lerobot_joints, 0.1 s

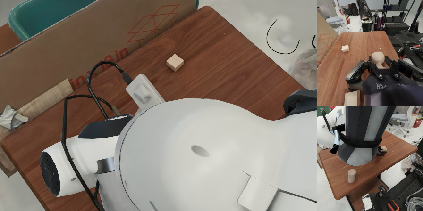R joints 39 44 -20 -112 -46 119 -33, 526 -1 31, 0 -84 -54, -100 0 0, 54. Camera 259 283 822, 38 -28 -88, -60 -80 0
{"j1.pos": 39.4, "j2.pos": 43.5, "j3.pos": -20.4, "j4.pos": -112.4, "j5.pos": -45.7, "j6.pos": 119.2, "j7.pos": -32.7, "grip.pos": 62}

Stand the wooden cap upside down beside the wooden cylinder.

{"j1.pos": 39.3, "j2.pos": 42.3, "j3.pos": -20.3, "j4.pos": -112.8, "j5.pos": -45.2, "j6.pos": 118.6, "j7.pos": -33.6, "grip.pos": 16}
